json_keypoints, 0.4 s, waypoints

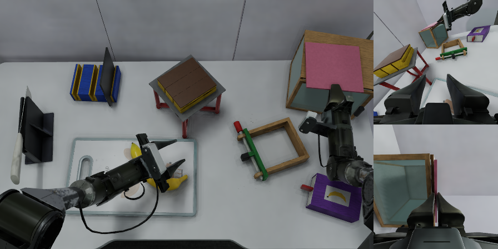R 480 -361 177, 100 -9 -3, 3 -1 100, 5. L 320 50 129, 55 -74 -38, -82 -42 -38, 47. Camera 5 4 999, 41 2 -91, 2 -100 -2
{"right": {"points": [360.2, -350.2, 180.4, 479.3, -361.1, 164.3, 480.0, -361.3, 189.2]}, "left": {"points": [253.3, 139.6, 174.0, 292.0, 36.3, 116.2, 347.2, 64.4, 141.5]}}

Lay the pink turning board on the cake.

{"right": {"points": [356.7, -347.3, 194.8, 475.8, -358.2, 181.2, 476.4, -358.3, 201.2]}, "left": {"points": [272.8, 148.3, 171.8, 306.4, 34.0, 131.6, 368.6, 75.5, 135.4]}}
